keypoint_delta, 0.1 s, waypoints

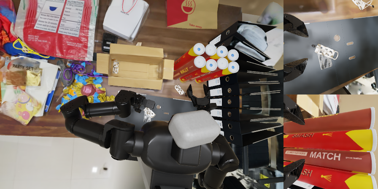R 506 943 148, -1 28 96, 100 0 1, 92. L 143 1067 -7, 37 90 -22, -36 -8 -93, 61. Camera 1158, 13 99 7, 99 -13 0

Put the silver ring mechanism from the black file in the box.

L530495497470499488521489468
